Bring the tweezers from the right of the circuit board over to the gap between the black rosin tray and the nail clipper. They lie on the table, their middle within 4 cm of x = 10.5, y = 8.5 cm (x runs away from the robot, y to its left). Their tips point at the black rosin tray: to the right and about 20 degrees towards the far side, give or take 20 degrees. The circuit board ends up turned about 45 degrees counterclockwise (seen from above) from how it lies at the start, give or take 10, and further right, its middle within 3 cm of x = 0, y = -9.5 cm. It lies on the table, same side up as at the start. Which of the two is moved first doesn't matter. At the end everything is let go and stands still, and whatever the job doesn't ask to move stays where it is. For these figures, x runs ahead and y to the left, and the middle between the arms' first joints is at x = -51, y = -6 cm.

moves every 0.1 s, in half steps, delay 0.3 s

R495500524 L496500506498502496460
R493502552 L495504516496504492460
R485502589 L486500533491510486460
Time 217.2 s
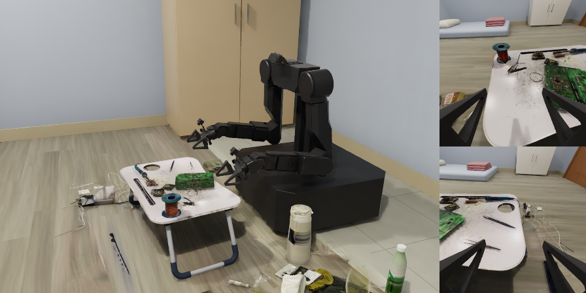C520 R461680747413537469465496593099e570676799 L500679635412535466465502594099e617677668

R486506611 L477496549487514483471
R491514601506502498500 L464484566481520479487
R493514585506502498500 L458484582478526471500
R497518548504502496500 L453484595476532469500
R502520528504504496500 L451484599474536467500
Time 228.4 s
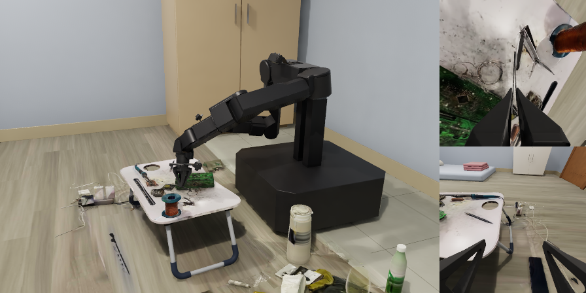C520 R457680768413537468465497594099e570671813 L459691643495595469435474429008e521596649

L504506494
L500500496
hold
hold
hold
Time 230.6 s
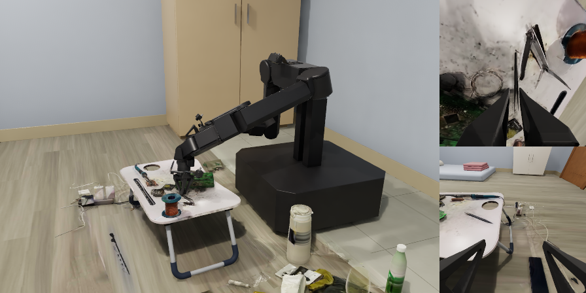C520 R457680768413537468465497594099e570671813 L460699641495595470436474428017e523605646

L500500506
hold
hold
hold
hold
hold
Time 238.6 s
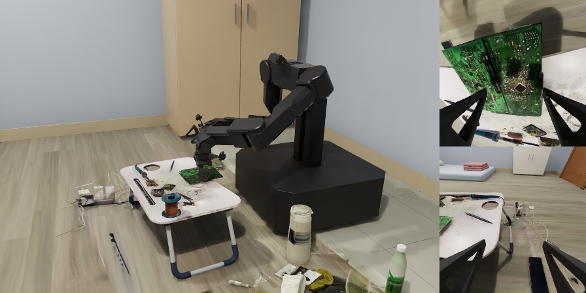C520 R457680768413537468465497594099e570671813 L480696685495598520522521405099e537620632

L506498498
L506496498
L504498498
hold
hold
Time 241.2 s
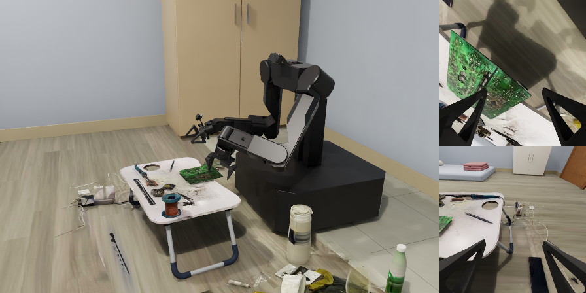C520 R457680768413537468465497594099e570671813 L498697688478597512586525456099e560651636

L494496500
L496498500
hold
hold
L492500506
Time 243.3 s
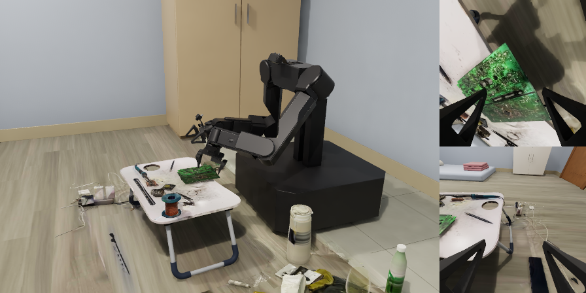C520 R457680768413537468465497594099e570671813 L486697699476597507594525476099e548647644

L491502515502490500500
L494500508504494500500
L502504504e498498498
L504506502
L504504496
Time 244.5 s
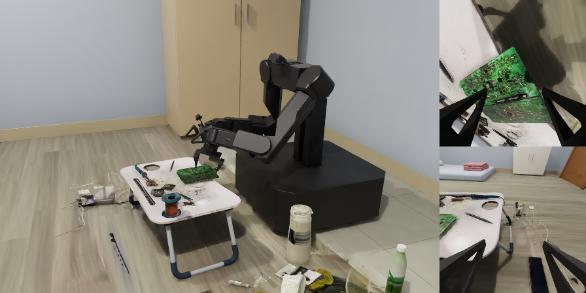C520 R457680768413537468465497594099e570671813 L483697702476597505595525483099e546645645

L542494458500526502500
L535492448498530504500e516458431
L525488449498530504500e504440432
L511482443494530506500
L506486472498518504500
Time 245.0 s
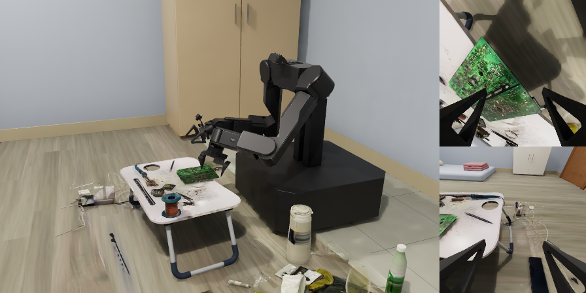C520 R457680768413537468465497594099e570671813 L491698695479597510592523468099e549643637

L497492486500520502500
L489498489502528502500e469434482
L487490483496518504500e471436484
L481492475490512505500
L488504499500512498500
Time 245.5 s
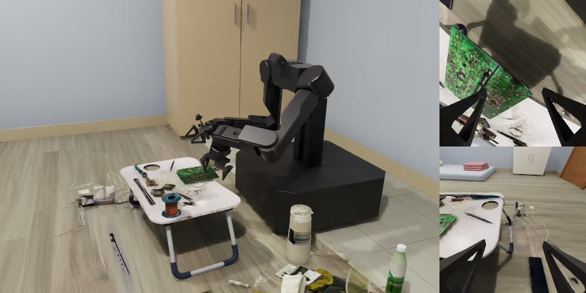C520 R457680768413537468465497594099e570671813 L493697687481597516583525450099e548632627

L486508497498510498500
L478500497496508502500
L486498503498506502500
L490502509
L490504509
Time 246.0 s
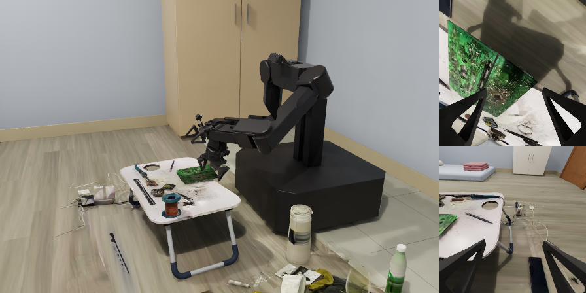C520 R457680768413537468465497594099e570671813 L489696683481597516577524441099e542621626

L487502513498504502500
L487500511
L492500506
L496500502
hold
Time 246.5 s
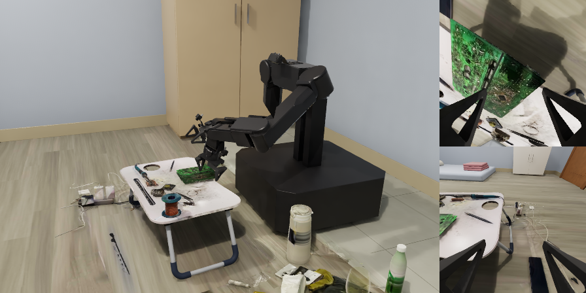C520 R457680768413537468465497594099e570671813 L486696684481597516575525439099e540619628

hold
L494504506
L491506513
L493504524
L498502532
L500504542
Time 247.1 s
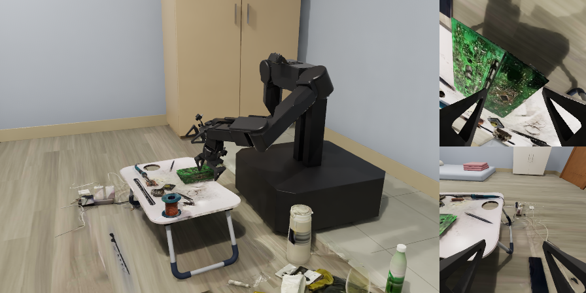C520 R457680768413537468465497594099e570671813 L485696685481597515575525438099e539619629

L501504548
L503508550
L506512546504500496500
L510516534504500494500
L508514528504500496500
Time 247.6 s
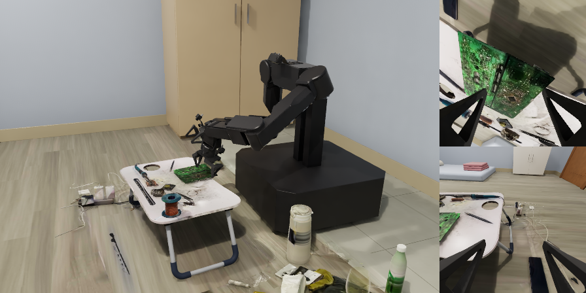C520 R457680768413537468465497594099e570671813 L482695692478597514574526437099e535620634

L507512524
L507512526
L511512523504500496500
L509512520
L509512522504498496500e495502510
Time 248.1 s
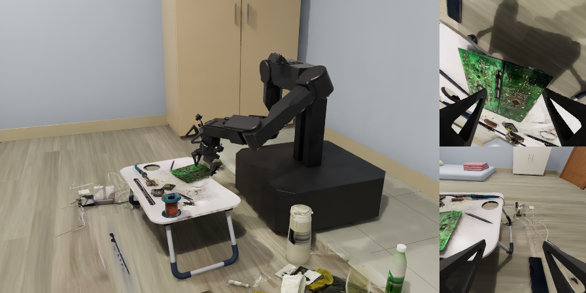C520 R457680768413537468465497594099e570671813 L481695698479597514573526437099e533622638

L507512524504498496500e493502514
L503508516
L501504510
L502504506
L504504504
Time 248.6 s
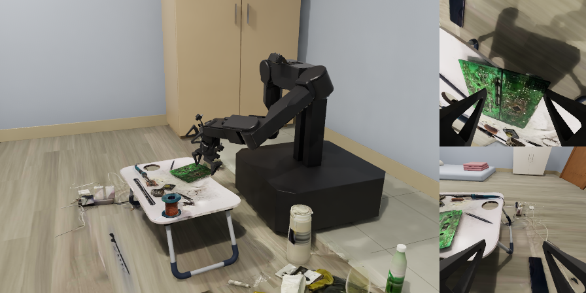C520 R457680768413537468465497594099e570671813 L481697702481597516574525438099e532622641

L504504504
L504504504
L504504504
L502502504
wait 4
L506498496
L511496489
L517486487
L523478483
L525454481
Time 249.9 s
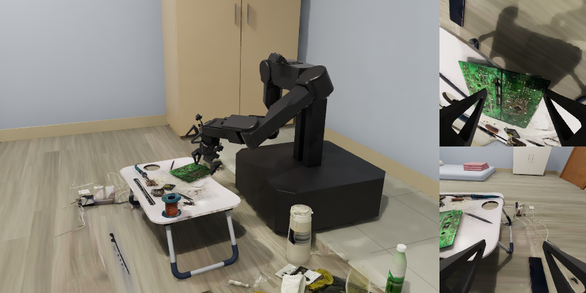C520 R457680768413537468465497594099e570671813 L481697702480597515574525438099e532622641

L527432483
L515420487504504504500e510458459
L511422487504504504500e504446462
L501434476496504508500
L503454484498502506500
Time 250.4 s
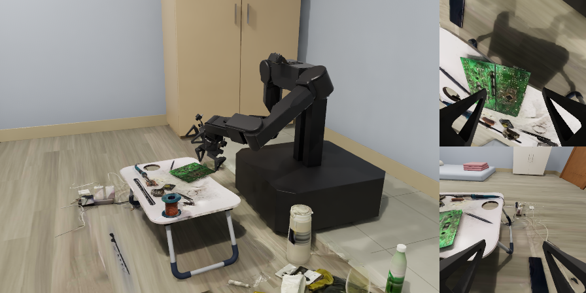C520 R457680768413537468465497594099e570671813 L487689698483597516576523439099e535621635

L508476496
L500484498e497476490
L500486496e498476492
L501488490
L502490494
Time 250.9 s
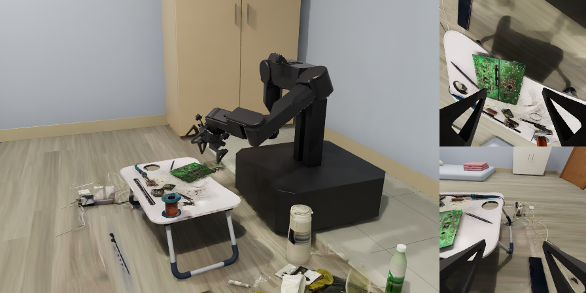C520 R457680768413537468465497594099e570671813 L488679697482597516575524439099e535615631

L504492494
L500492496
L500494496
hold
hold
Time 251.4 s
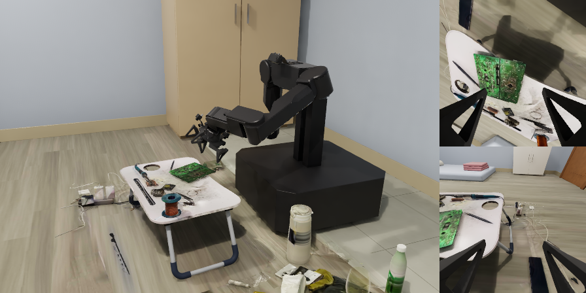C520 R457680768413537468465497594099e570671813 L488678696481597516575525438099e535613630

hold
hold
hold
hold
hold
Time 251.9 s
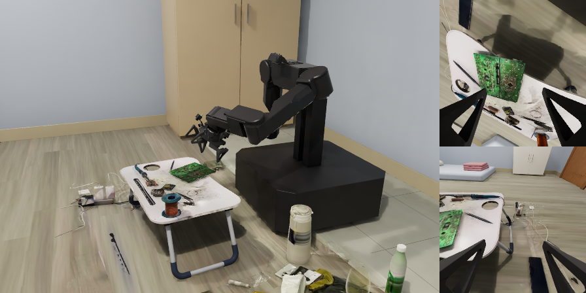C520 R457680768413537468465497594099e570671813 L488678696481597516574525438099e535612630

hold
hold
hold
hold
hold
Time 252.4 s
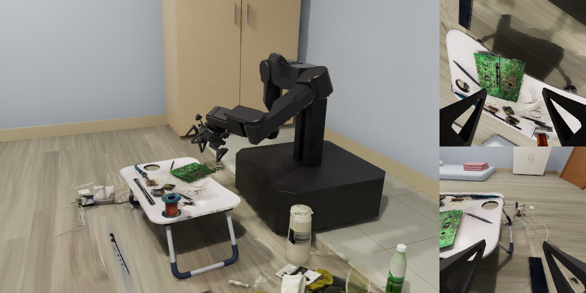C520 R457680768413537468465497594099e570671813 L488678695481597516574525438099e535612630

hold
hold
hold
hold
hold
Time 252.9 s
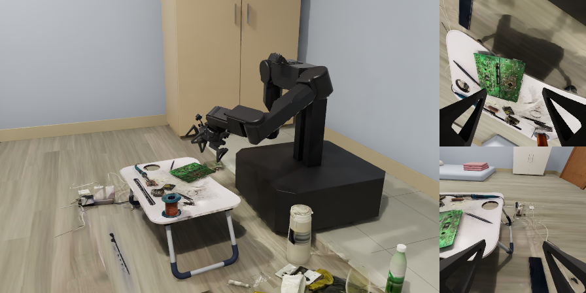C520 R457680768413537468465497594099e570671813 L488678695481597516574525438099e535612630

done
